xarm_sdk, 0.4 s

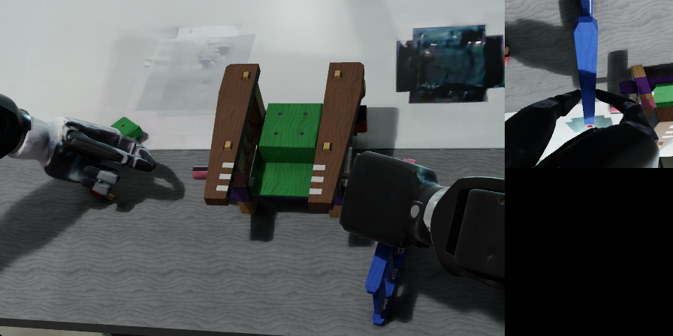R 374 -142 91, 48 -9 -87, 21 98 1, 13, tips 3 93 172, 5 131 183, -7 91 119, -28 92 121, -46 95 119. L 456 151 83, -20 -96 -18, 70 -1 -71, 4, tips 14 111 162, 16 142 167, 22 103 108, 41 105 108, 58 110 105. Camera -27 -184 720, 58 25 -77, 16 -97 -19
right.set_servo_cartesian([373.6, -142.2, 90.9, 179.1, 29.0, 167.5])
right.set_gripper_position(120)
right.move_thumb(2.7, 92.6, 171.7)
right.move_index(5.2, 131.1, 183.2)
right.move_middle(-7.4, 90.6, 119.1)
right.move_ring(-27.5, 92.3, 121.5)
right.move_little(-45.9, 95.0, 119.3)
left.set_servo_cartesian([455.6, 151.3, 83.4, -104.4, 42.7, 158.1])
left.set_gripper_position(34)
left.move_thumb(13.6, 110.8, 161.6)
left.move_index(15.8, 142.0, 167.3)
left.move_middle(21.7, 102.8, 107.9)
left.move_ring(41.3, 105.4, 108.4)
left.move_little(57.9, 109.9, 104.6)

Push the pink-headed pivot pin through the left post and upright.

right.set_servo_cartesian([375.5, -143.3, 91.9, 179.1, 29.5, 167.2])
right.set_gripper_position(0)
right.move_thumb(2.7, 92.5, 171.7)
right.move_index(5.2, 131.0, 183.2)
right.move_middle(-7.3, 90.6, 119.1)
left.set_servo_cartesian([455.7, 151.2, 83.6, -104.4, 42.7, 158.2])
left.set_gripper_position(20)
left.move_index(15.8, 142.1, 167.4)
